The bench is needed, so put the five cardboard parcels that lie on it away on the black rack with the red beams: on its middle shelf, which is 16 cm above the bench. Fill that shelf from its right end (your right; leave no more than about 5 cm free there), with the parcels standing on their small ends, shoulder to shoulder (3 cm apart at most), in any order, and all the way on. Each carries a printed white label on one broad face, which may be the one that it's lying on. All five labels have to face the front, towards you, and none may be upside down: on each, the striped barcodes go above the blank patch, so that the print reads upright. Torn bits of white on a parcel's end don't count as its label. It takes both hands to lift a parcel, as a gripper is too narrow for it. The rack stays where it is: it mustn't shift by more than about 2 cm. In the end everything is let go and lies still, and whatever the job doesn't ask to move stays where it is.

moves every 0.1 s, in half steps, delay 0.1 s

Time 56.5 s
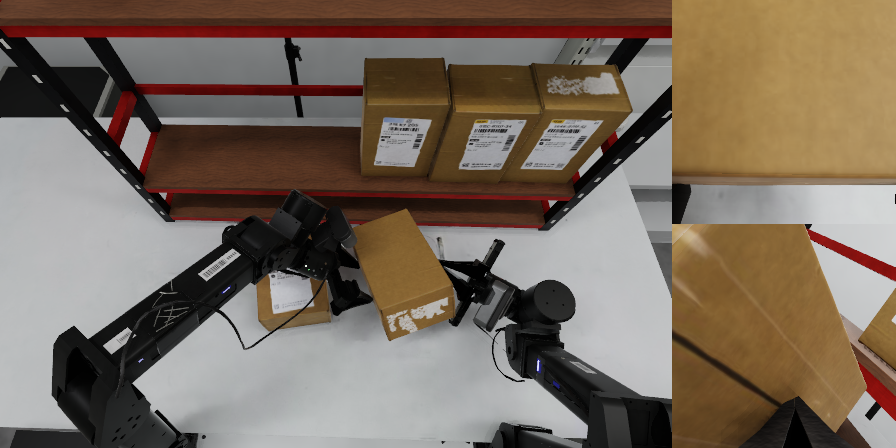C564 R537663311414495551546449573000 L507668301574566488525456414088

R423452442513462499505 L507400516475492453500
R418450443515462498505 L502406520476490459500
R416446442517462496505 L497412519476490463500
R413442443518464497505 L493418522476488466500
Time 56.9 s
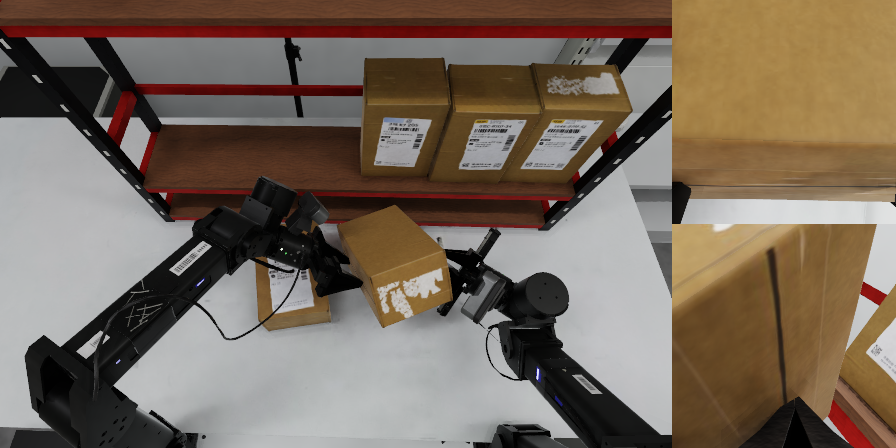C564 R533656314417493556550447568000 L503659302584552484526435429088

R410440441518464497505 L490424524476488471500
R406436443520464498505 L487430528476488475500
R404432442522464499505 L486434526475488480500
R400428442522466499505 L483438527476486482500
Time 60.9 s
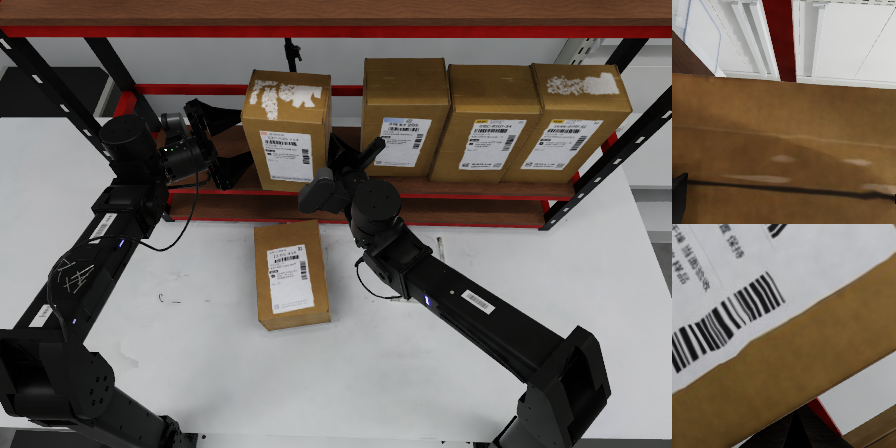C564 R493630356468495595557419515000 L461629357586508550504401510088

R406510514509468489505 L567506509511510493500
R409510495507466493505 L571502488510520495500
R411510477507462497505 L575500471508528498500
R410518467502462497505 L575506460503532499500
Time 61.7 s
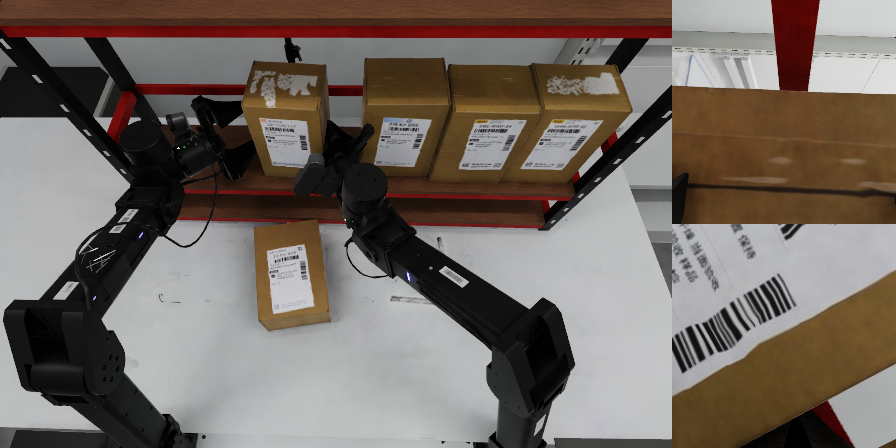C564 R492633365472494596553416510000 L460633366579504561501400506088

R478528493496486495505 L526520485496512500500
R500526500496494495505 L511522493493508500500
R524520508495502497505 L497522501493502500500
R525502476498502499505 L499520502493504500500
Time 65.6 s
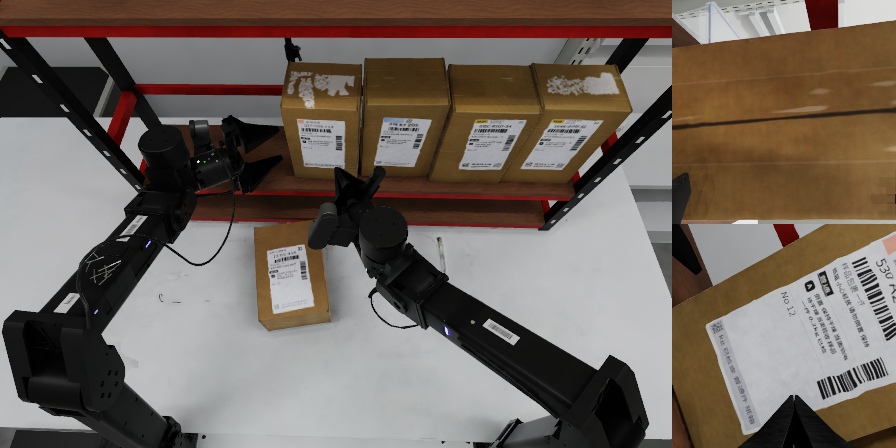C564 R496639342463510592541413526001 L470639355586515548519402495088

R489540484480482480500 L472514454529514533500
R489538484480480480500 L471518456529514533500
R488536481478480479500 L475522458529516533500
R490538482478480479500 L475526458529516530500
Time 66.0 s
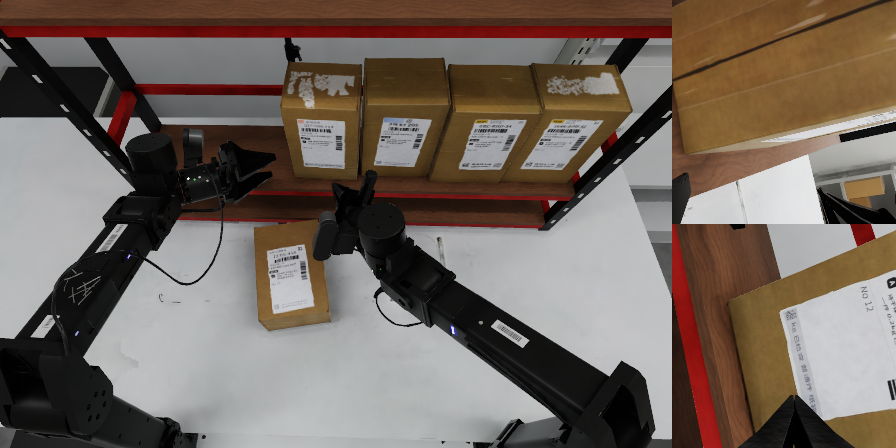C564 R494647339456528586527413542001 L467642345589524539535409476088

R491538480478480479500 L475530458529516530500
R491540480478478479500 L473532460530518531500
R492544479475478480500 L472536461529518533500
R492546479475478480500 L472538461527518531500
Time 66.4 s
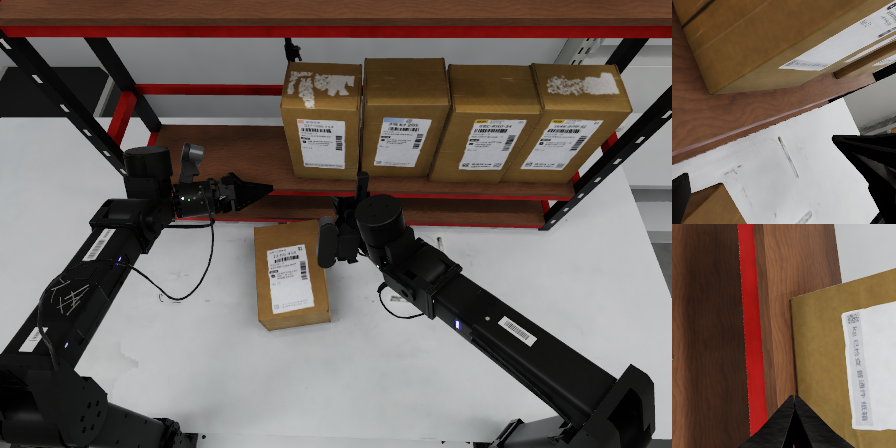C564 R493651336452542577514417554001 L465647338589532532544420459088

R493546477475478480500 L470538462526520533500
R493544477475478480500 L467542463528520534500
R494546475474478481500 L464546463525520535500
R497546475474478481500 L464548463525520535500
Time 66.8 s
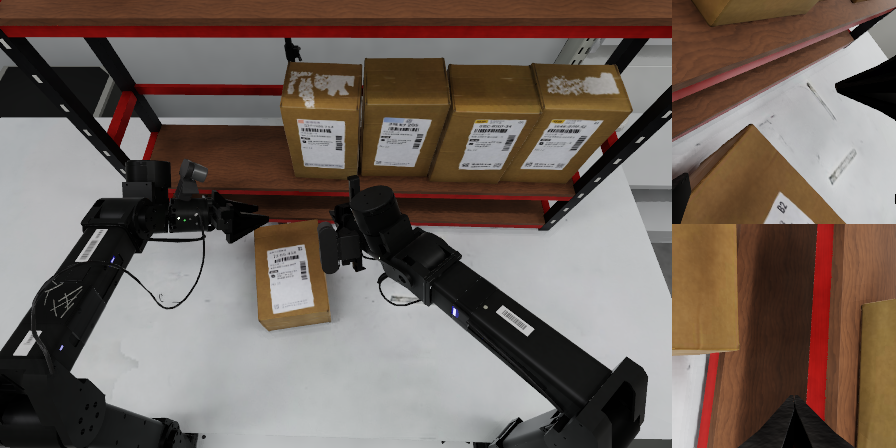C564 R493659333450560562495426568001 L461655328586545523549438438088

R497546472476478482500 L462546462523522535500
R498544470475478484500 L460544463523524535500
R499544468475478484500 L459544464520524536500
R500542469476478485500 L459542464519524533500
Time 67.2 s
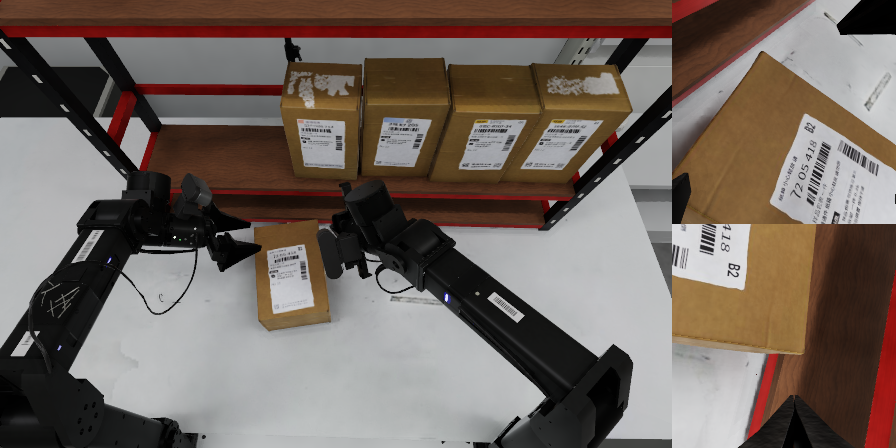C564 R493666328451574547480438576001 L456663321580558516547456423088

R499530478485484490500 L468528475513514525500
R498528480485486493500 L472524480511512521500
R497526479485486493500 L474524481509514523500
R497528479484486492500 L475526480509514523500
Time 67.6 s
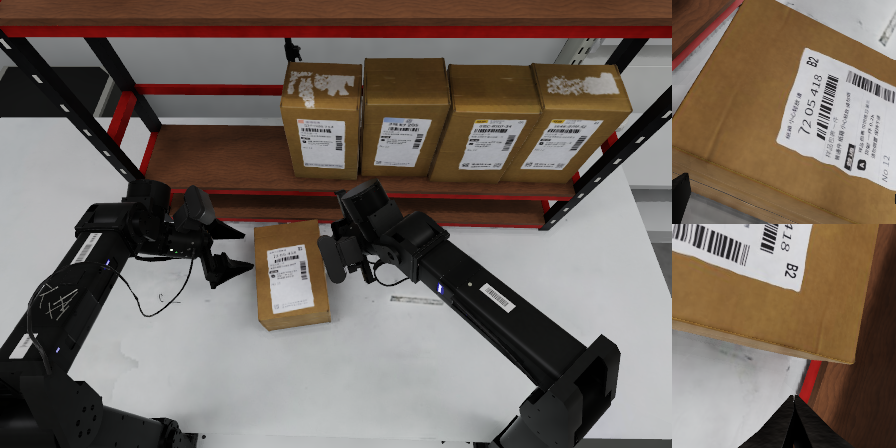C564 R493671325453580536470447579001 L452669317573567512542469414088

R497520482487488494500 L481518486507508516500
R498518485489490495500 L484514488505506515500
R496516483490490496500 L486514489505506515500
R496518483489490495500 L487516487505508515500
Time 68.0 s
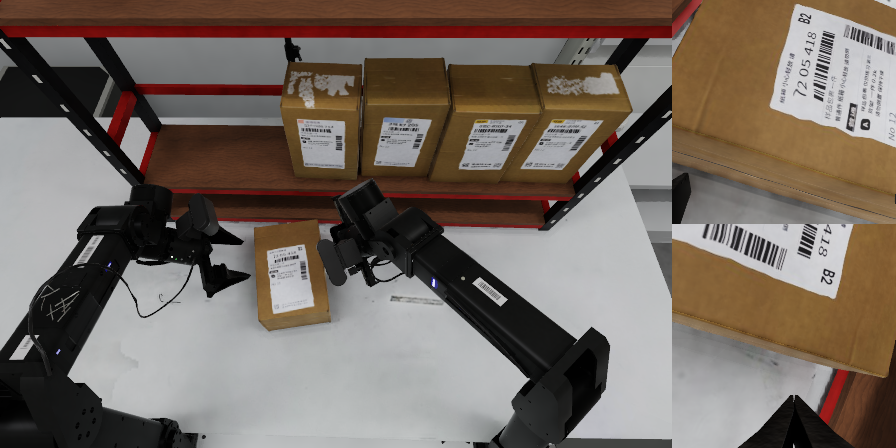C564 R493674323454584529465453581001 L450672314569572510538476411088

R496518483489490495500 L488516490503508514500
R496518483489490498500 L488514490503506514500
R496518483489490498500 L488516490503506514500
R494514487491492499500 L486512491503504511500
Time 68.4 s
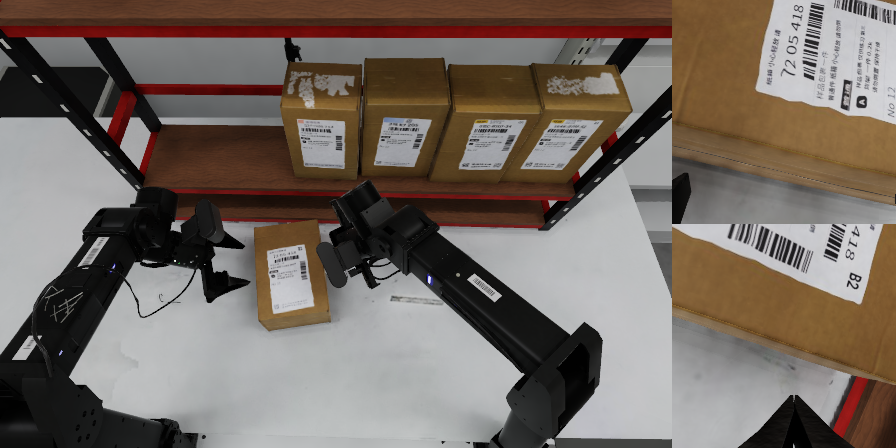C564 R493676321456586524461457581001 L450675312564576507533481408088

R496510491494494498500 L488504497502500508500
R495506492496494500500 L488500500
R495504492496496500500 L489500498
R496506491494496501500 L489498498
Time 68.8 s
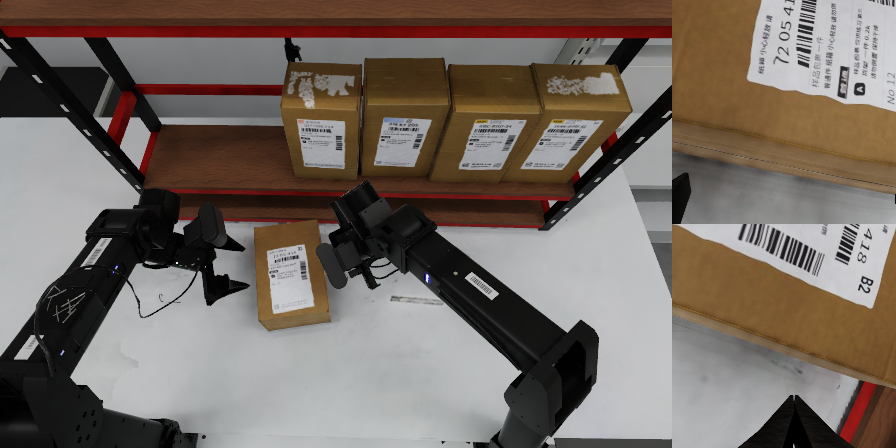C564 R493677321456587522459459581001 L450676312563578506531482407088

R497506493494496501500 L488498500
R497506493 L491500499
R499504497 L494500498
hold
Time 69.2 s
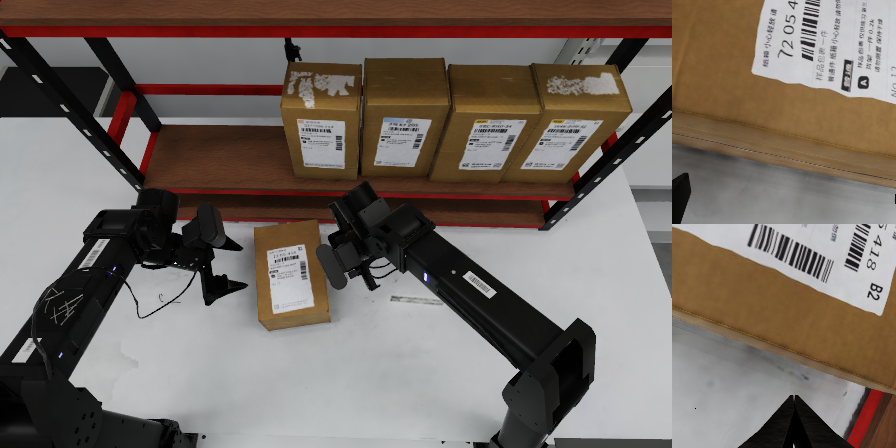C564 R493678320456587520458460582001 L449676312561579507532484407088

hold
hold
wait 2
R504510493493496496500 L490516494502508508500
R507520485488492493500 L482532487507516516500
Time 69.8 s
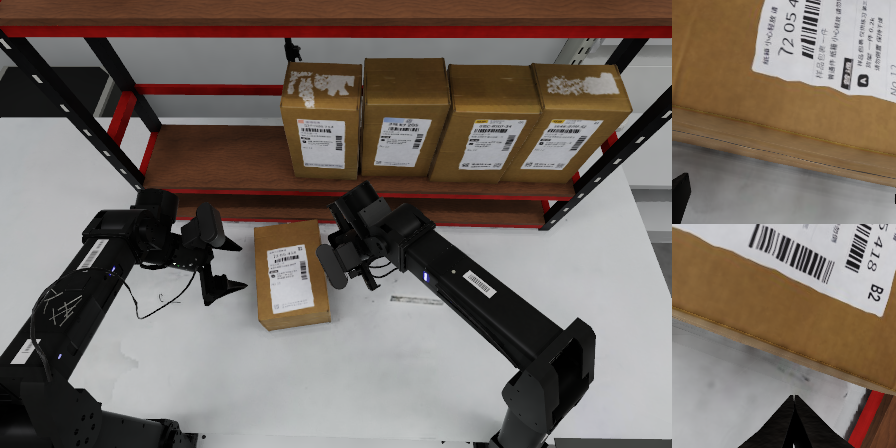C564 R493678320456588518457461582001 L448676311561579507532484407088

R508530479486488489500 L489540484509522523500
R506532475483486489500 L501538487509524523500
R496528476485488490500 L520532494511524521500
R488526474485488490500 L532530499510522518500
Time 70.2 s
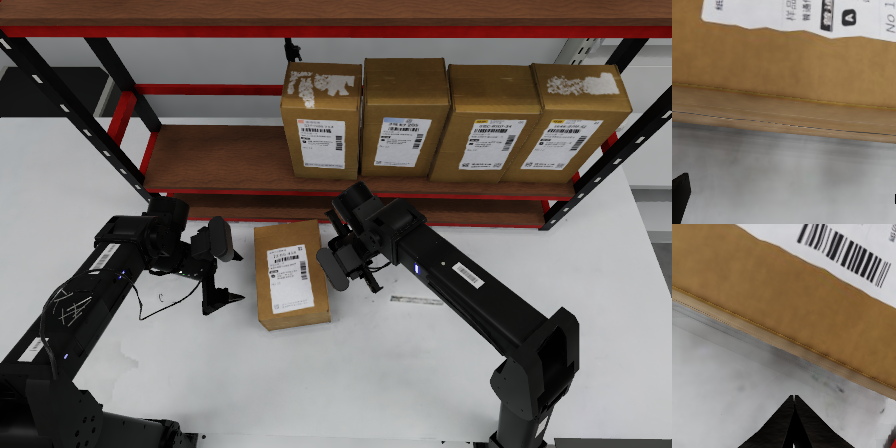C564 R494683317460591507450472582001 L447683308550586503522490403088

R477516481492492495500 L538518503507514511500
R467508481494494498500 L539512506504506505500
R457494482497494508500 L541498507502504494500
R452488482496494514500 L542490508504504486500
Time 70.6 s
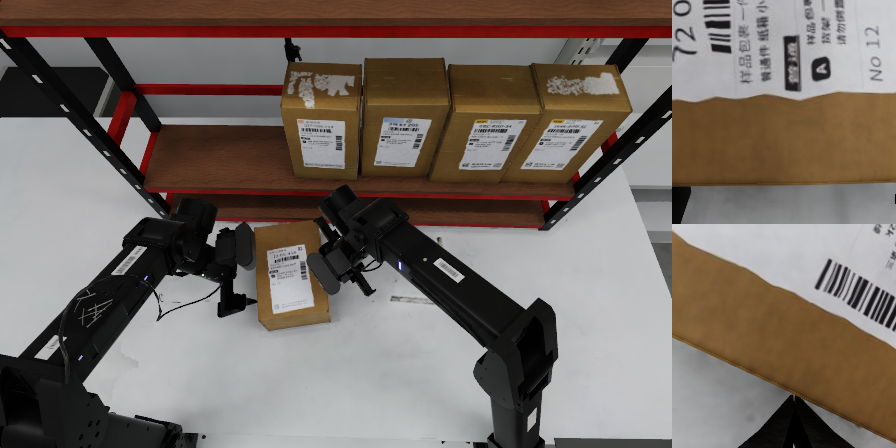C564 R490686314462593501445477580001 L453686308544590502514496401088

R443482478496492521500 L551482509504508479500
R427474473496488528500 L563474509506510471500
R413466469495484535500 L573466508507512467500
R400458463496482540500 L583460510508514460500
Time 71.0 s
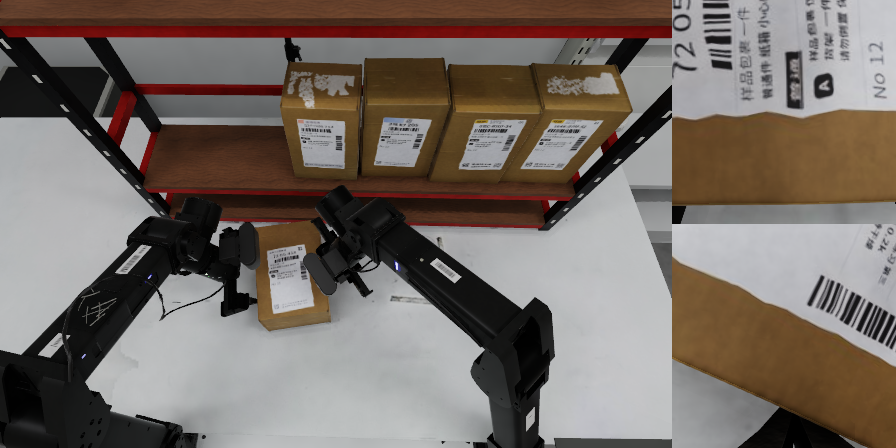C564 R489686314462593501446477581001 L454686308544590502514495401088

R400444460498482541500 L583448507509514459500
R398432459499480542500 L582434505511514457500
R392412451508482543500 L573416496522518455500
R388398441512482545500 L568400486530522453500
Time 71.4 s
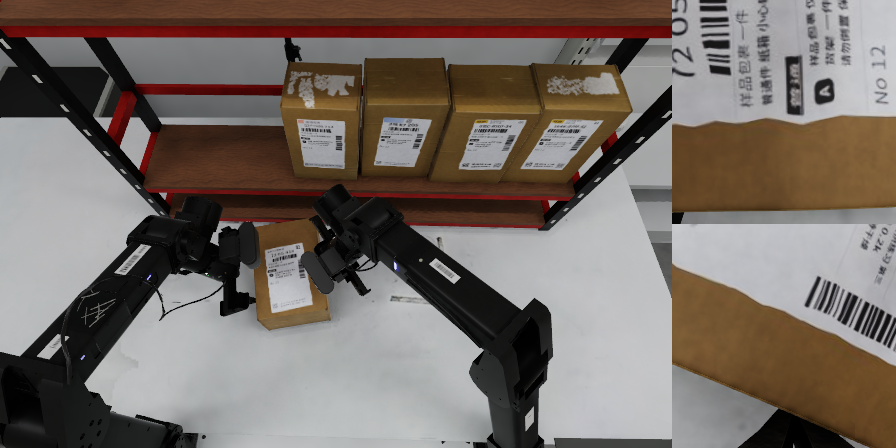C564 R487684314462593503447475581001 L453685308542591503515497401088

R394412443508482543500 L575412490525522452500
R395418448508482543500 L576416496532526454500
R392414451512484545500 L573412496542530456500
R390404454520486548500 L569402499551534457500
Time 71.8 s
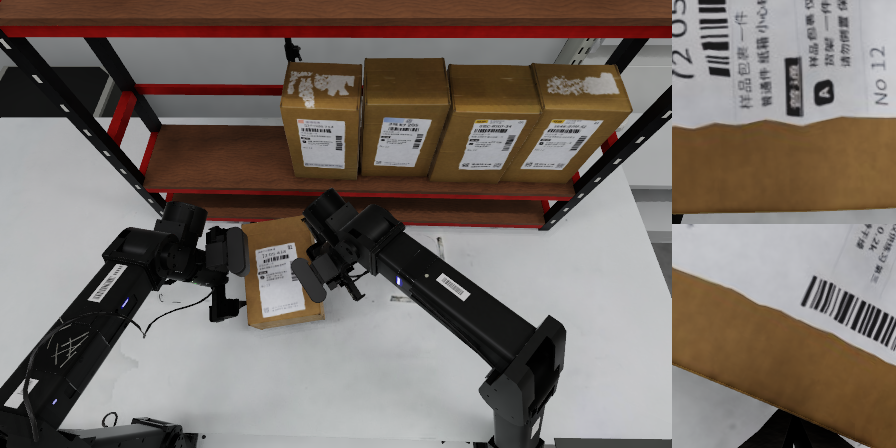C564 R485676312462592512448468579001 L450678306541590514514509401088

R391402460522486547500 L572402503555538457500
R392404465522486547500 L572406503555540457500
R393404468524486548500 L573404501554542459500
R392400472526486549500 L573402501554542459500
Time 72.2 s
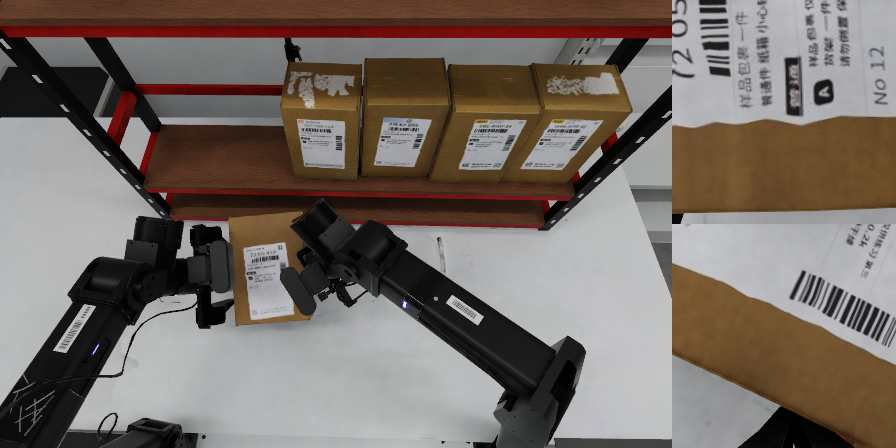C564 R481668310461588527451455575001 L447670307541584535507536407088

R392398477527486548500 L572402503556544460500
R392396479528486549500 L573400504557546462500
R394394481528484549500 L574398502557548462500
R396386482529484551500 L576392503557550462500
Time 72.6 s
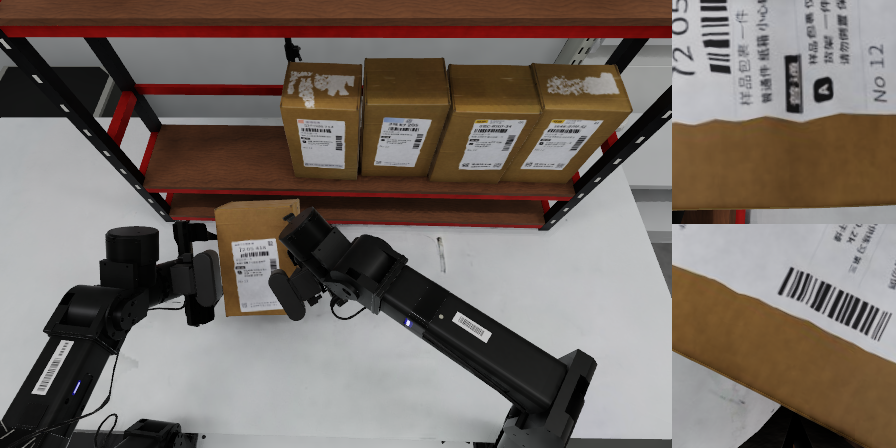C564 R478660312459581543456441568001 L443662311541572555503560420088

R396386482530482550500 L577388501556552464500
R396380484530482550500 L579384502557556465500
R395378486531480548500 L577380501558556468500
R393376489533478549500 L575374505560558469500
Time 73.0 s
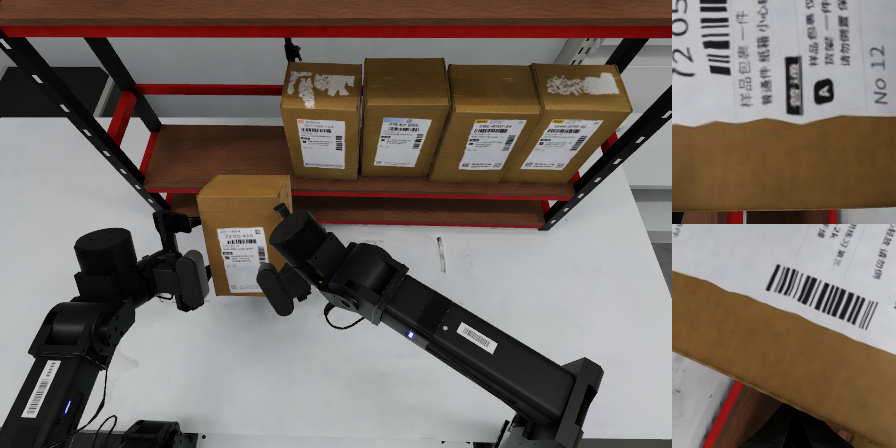C564 R475650317457568559463427557001 L440651318543555572499579439088

R392376491536476548500 L574372506559560474500
R389382503537476547500 L572374517559562478500
R387386511539474543500 L571374523559562481500
R392408506531472541500 L575396516550560484500
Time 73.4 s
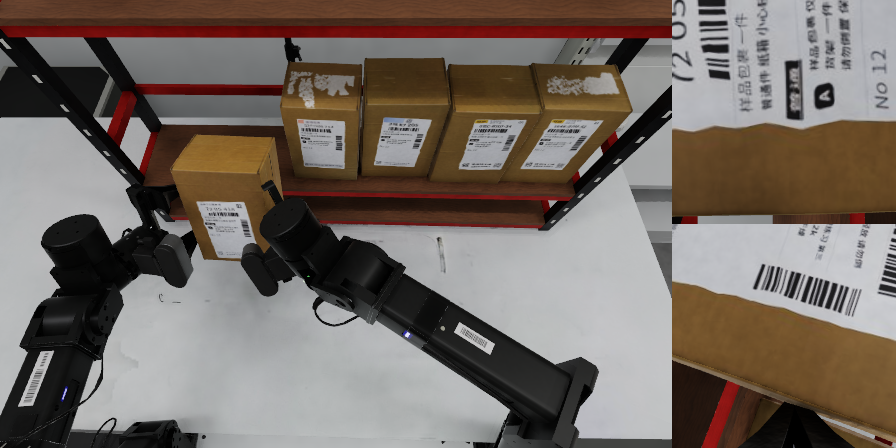C564 R470636326455549575472413541001 L435638329545533583499593463088

R403432496521470534500 L587420498537562486500
R411450484515470528500 L592438485529562488500
R412458478513470527500 L593444476524562489500
R416458473512468526500 L595446470521562489500
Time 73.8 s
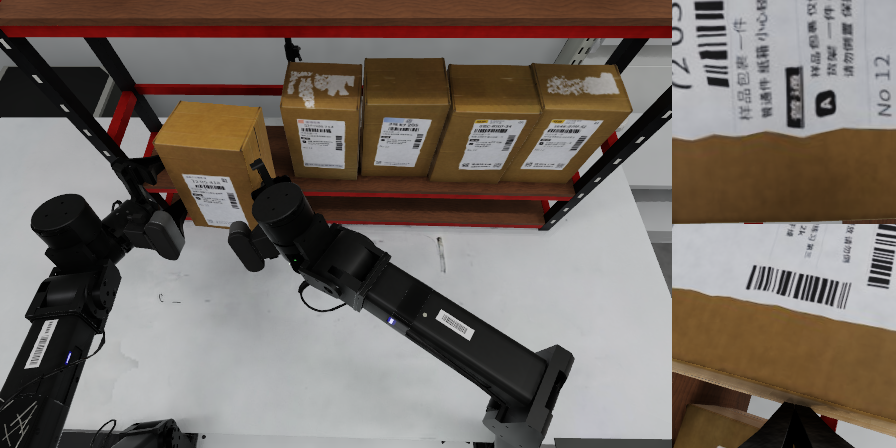C564 R466631334456537582478407530001 L432632339545521587499597477088

R418460469510466525500 L597446466521560489500
R419462468508466524500 L599448463520560491500
R418464465508468524500 L597450462520560491500
R418464465508468524500 L597452462518560490500
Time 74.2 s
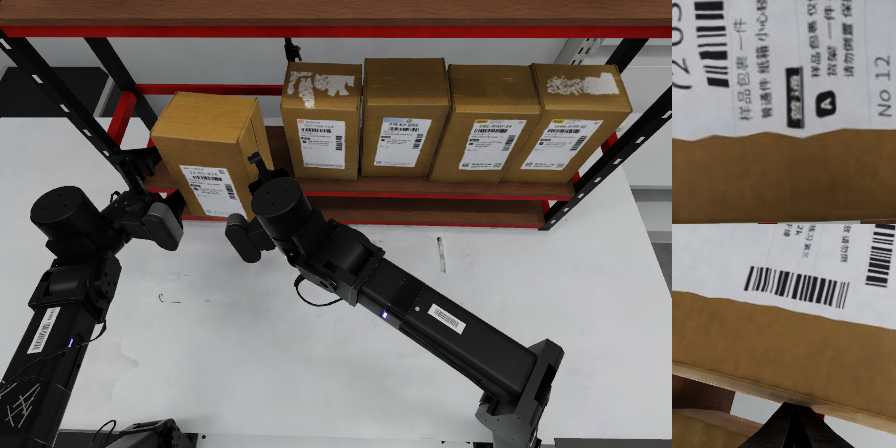C564 R465630337456533584480406526001 L431631342545518587499598481088

R420466466508466524500 L599452463518560490500
R420466462507466523500 L599454459517560492500
R422468455506464520500 L601454452516560493500
R423470454504464519500 L600456450514560492500
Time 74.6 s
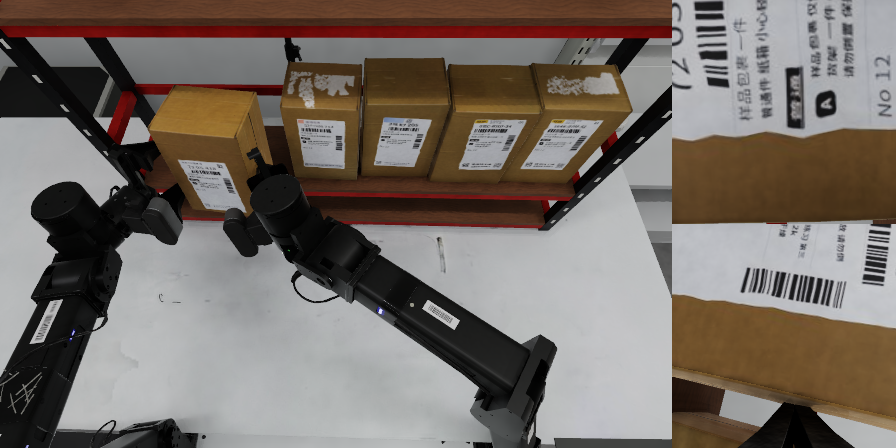C564 R464629339457530585482405524001 L430630344545515588499599483088

R424470452504464519500 L601458448514560492500
R422472451503464518500 L601460448514560492500
R422472451503464518500 L601460448514560492500
R424474452503464518500 L603460449513560494500
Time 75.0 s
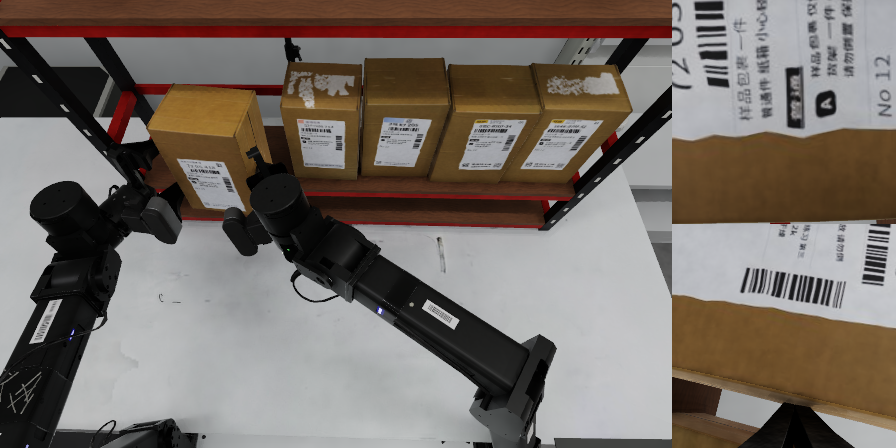C564 R464628339457529585482404523001 L430629344545515588499599484088

R425476450503464518500 L604462447511560493500
R425476450503464518500 L604464447511560493500
R418478479511470521500 L595464477518558495500
R411480510518476523500 L588464506522558495500
R412478504518474523500 L589464497522556495500
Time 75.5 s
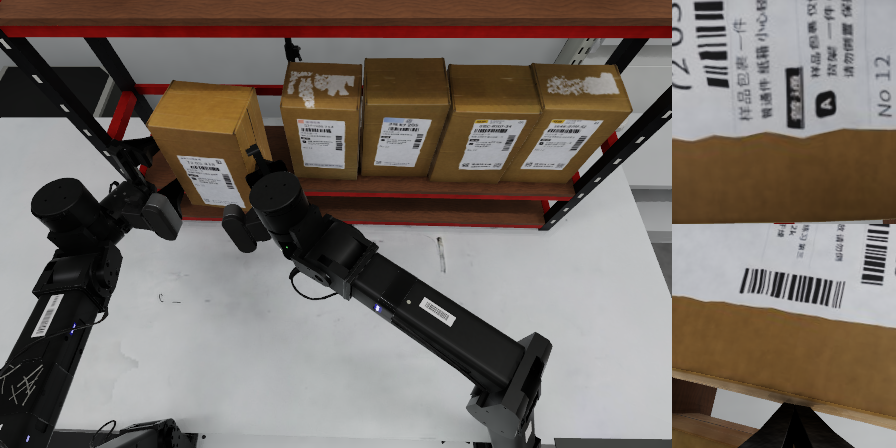C564 R464629343458526587483404521001 L429630348545513588499599486088

R418484503518476523500 L593470495522556495500
R417486512521478523500 L595472508522554495500
R416494520522480521500 L594482516521552497500
R418500514519480519500 L595490510518550497500
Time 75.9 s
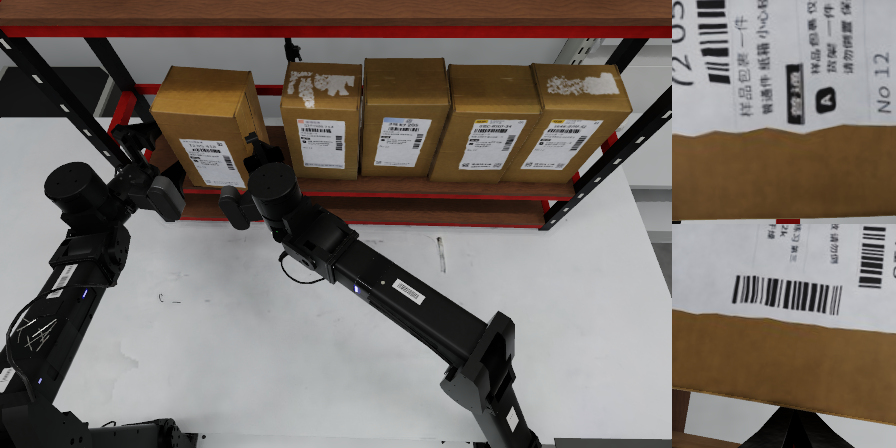C564 R462632354464516592489401513001 L427632358545509589499600491088

R420498506519478519500 L598488510518548497500
R421496486516474515500 L600482495515548498500
R421496472511470512500 L600482480511548497500
R420504459505468508500 L599488470508546498500
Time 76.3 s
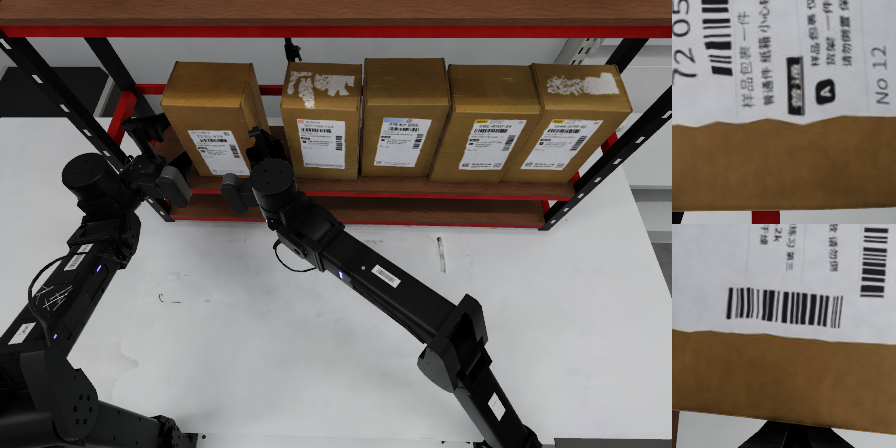C564 R461636363470508595493400506001 L426637366545507589499600493088

R419514456502466504500 L600496469507546497500
R427518459501468503500 L593498469505544496500
R434520463499470502500 L587502470502542497500
R457516475499478502500 L566500478501534498500
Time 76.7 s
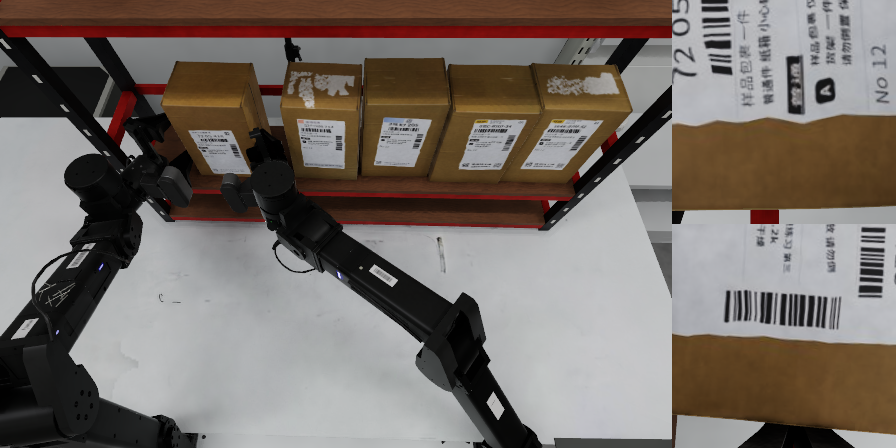C564 R461637363471506596495400504001 L426637366545505589500600494088

R480512487499486502500 L545500486501524498500
R500508496500494500500 L527500491501518498500
R522506507498504499500 L507500497501510498500
R525498483 L509500501501508498500
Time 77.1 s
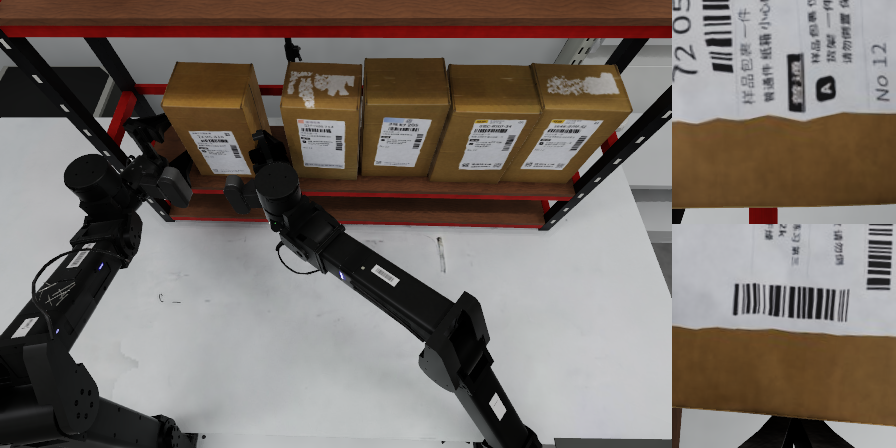C564 R462638363470505595495400504001 L426637366546505589500600494088

R528486459 L512500507501508498500
R524468439504504505500 L521500511501508498500
R516464430505504508500 L531500510501510498500
R511474448503504507500 L529500506501508498500
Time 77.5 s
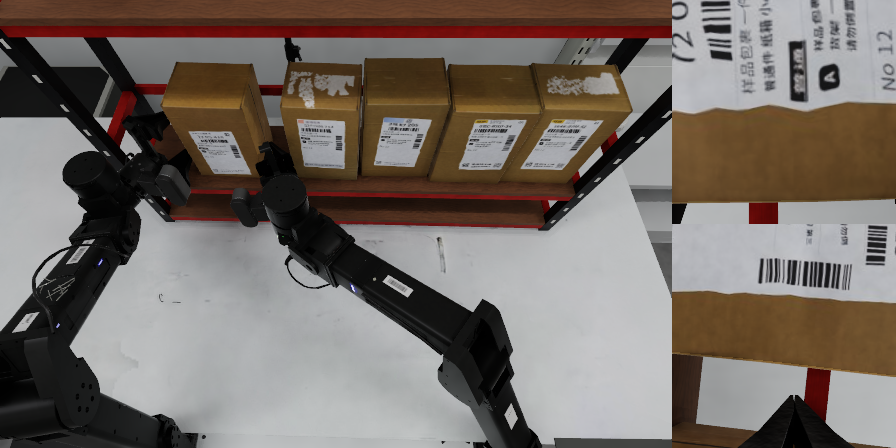C564 R465638355470508595492400506001 L426637368548505588500600495088

R513482468502506504500 L546502503501510498500
R515486476502506504500 L558500499501510498500
R516486479502506504500 L563500495501512498500
R512482481504506505500 L556502493500512500500
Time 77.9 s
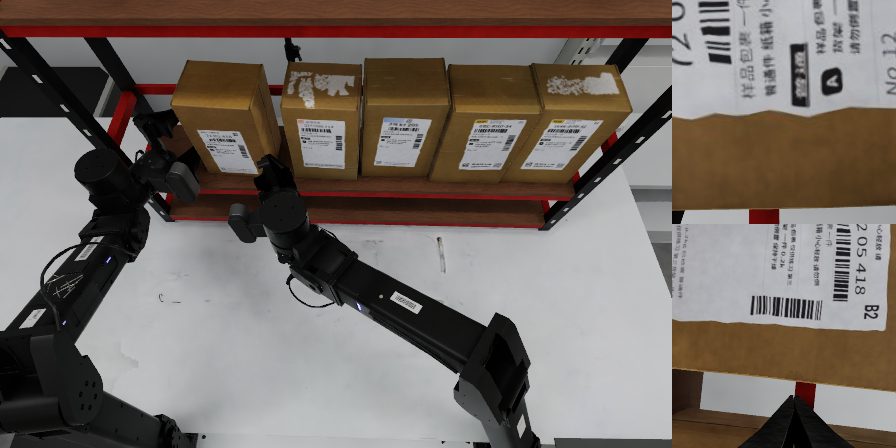C564 R466636349470508595492400506001 L431637369549504587500600495088

R507484488502504504500 L544500494500510500500
R508488495502504504500 L538500496500508500500
R508490498502504504500 L538500496500508500500
R508490498502504504500 L538500496501508498500
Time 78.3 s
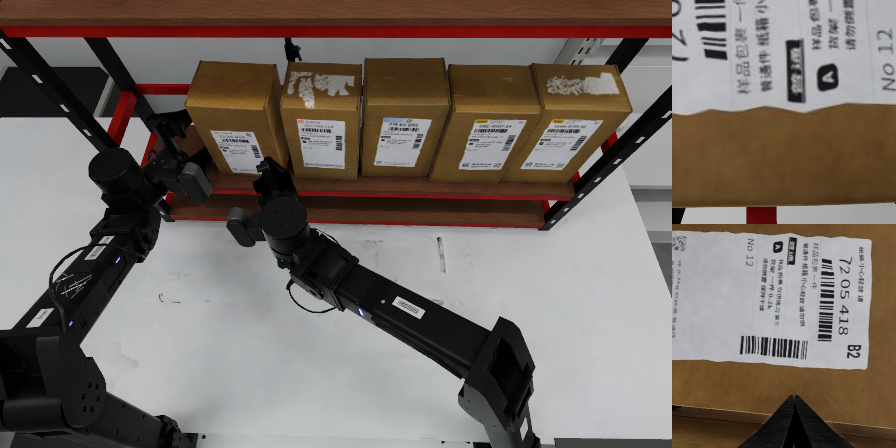C564 R466635347469507595493400505001 L436637368550505587499600495088

R510490499502506504500 L536498495501508498500
R510490499502506504500 L536498495501508498500
R508492498 L534498495501508498500
R504494498 L528498494500508500500
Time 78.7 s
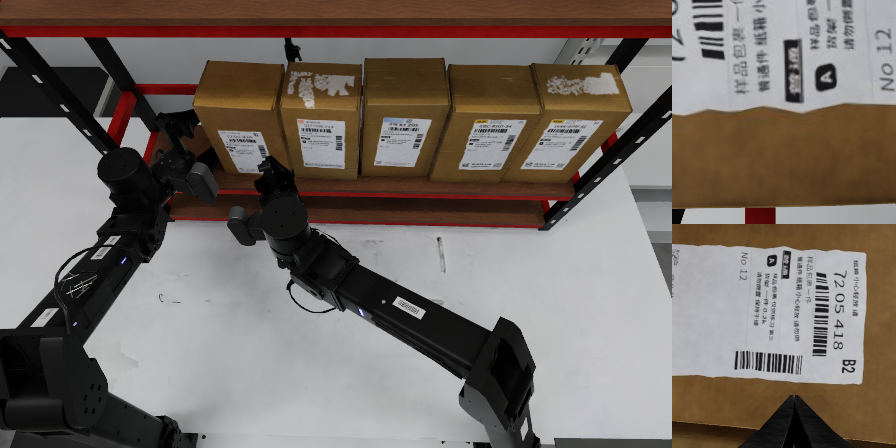C564 R466634347471506595494400505001 L439638369550505587500600495088

L523498493500508500500
L520498494501508498500
L520498494501508498500
L520496494503508499500
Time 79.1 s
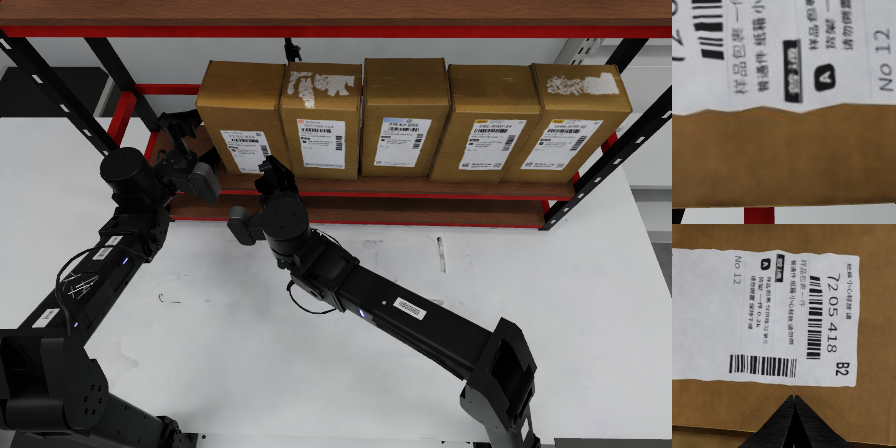C564 R467634347472505596494400504001 L440638368550505586500600494088

L518498495501506498500
L512498496
L511498497
L509498496
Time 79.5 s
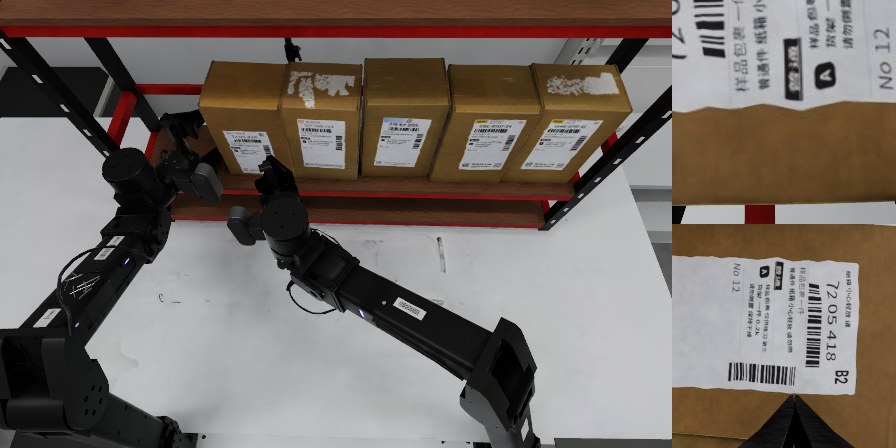C564 R467634347472505596494400504001 L441638368551505586500600494088

L508498498
L507498497
L507498497
L506498499
L504498498
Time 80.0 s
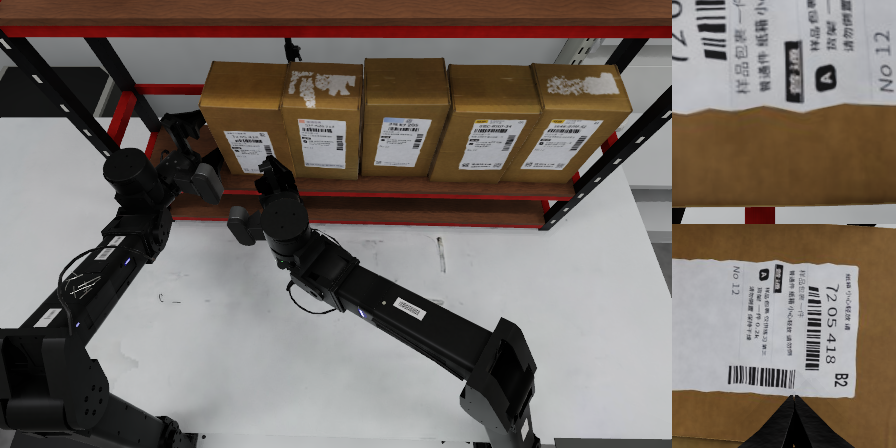C564 R467634346472505596495400504001 L442638368552505586500600495088

hold
hold
hold
L481498504502496501500
L460498508502492501500
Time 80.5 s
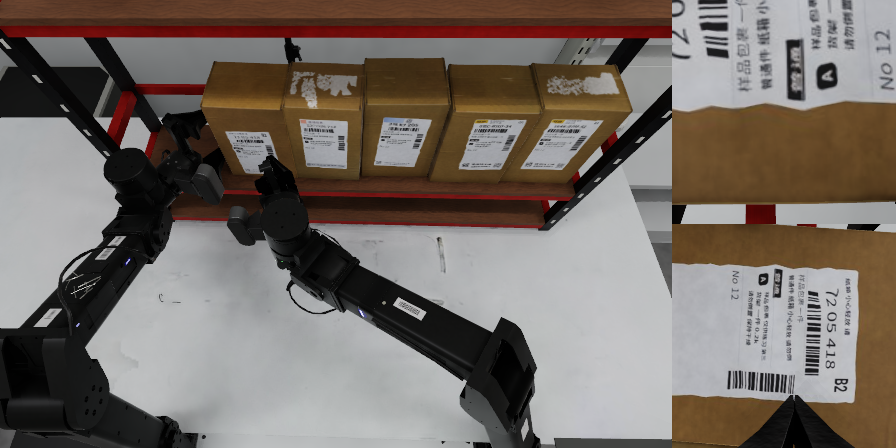C564 R467634346472505596495400504001 L442637368552504585500600495088

R499490490500498500500 L450478492499490502500
R499478478500496500500 L446458480499486502500
R498472473500496500540 L438446475499480502500
R498474473498496499540 L434454477496476502500
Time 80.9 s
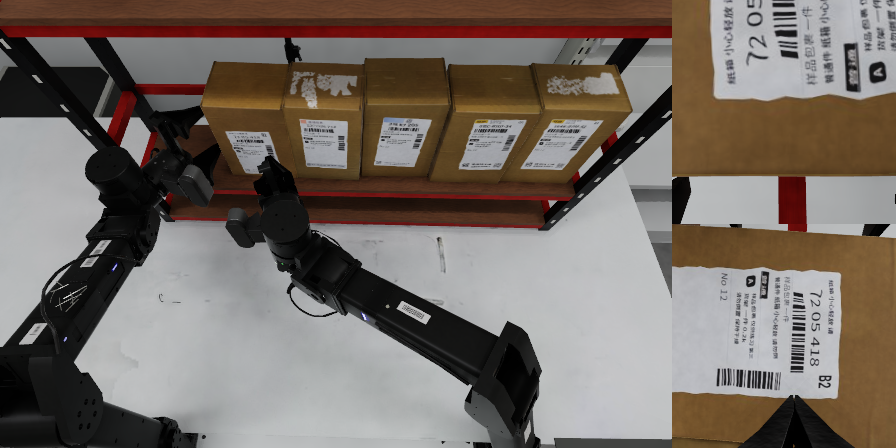C564 R467631344470505595495400503008 L440630363556503583500600497088

R498484477497496498540 L436468481494476501500
R499492487498498499540 L447486495494478501500
R499490490498498499540 L450492497496480502500
R500490488498498499523 L450492497494480501500
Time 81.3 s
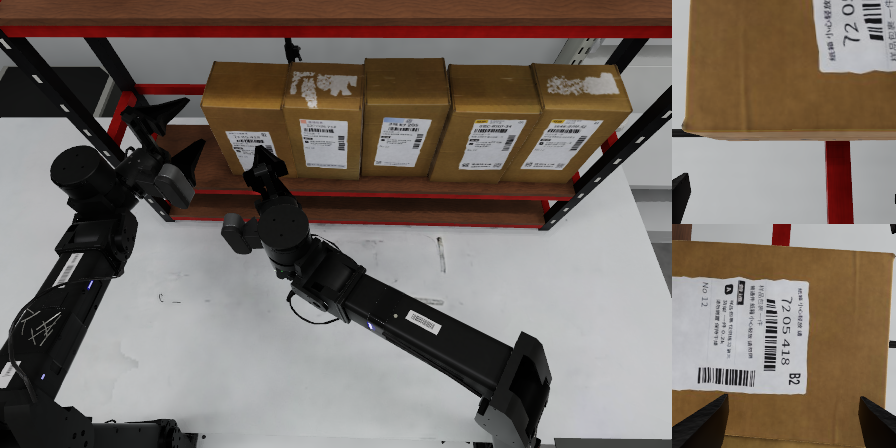C564 R466627340468505595495400504072 L436623358553503585500600497088

R500488488500498500508 L449486494497478501500
R500486488 L452488498497478501500
R500492493 L454494502497480501500
R500494493 L455498504494480501500
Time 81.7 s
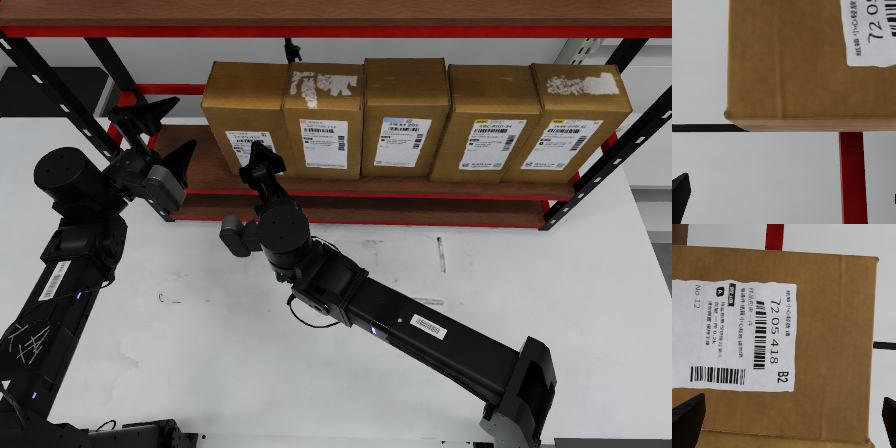C564 R466625338467505594496400504087 L434619355552502585500600497088

R502496494 L456496503494480501500
R502494494 L456494503497480501500
R500494496 L456496503497480501500
R499498497 L456500506497480501500
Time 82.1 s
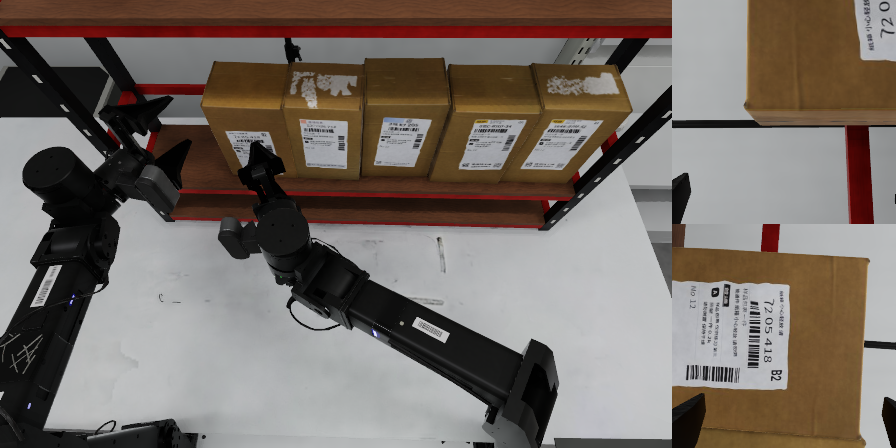C564 R466624337468505594496400504087 L433617353552503586500600497088

R501498498 L460504508497480501500
R501496498 L462506512497480501500
R501496498 L462506512497480501500
L462506512497480501500
